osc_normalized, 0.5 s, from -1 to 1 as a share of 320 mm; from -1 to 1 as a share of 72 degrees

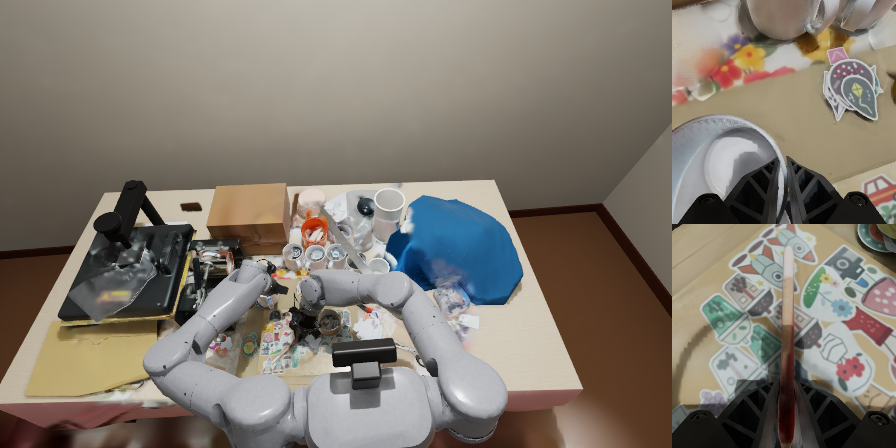R 320 182 14, -32 38 -87, 77 64 0, 10. L 481 257 72, 31 -12 -94, -35 -94 0, 5. Camera -125 46 1214, 62 -2 -79, -8 -100 -3

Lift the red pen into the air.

[0.030, -0.195, 0.223, 0.185, 0.120, -0.217, 1.00, -0.216, 0.046, 0.084, 0.000, 0.002, -0.001, 1.00]
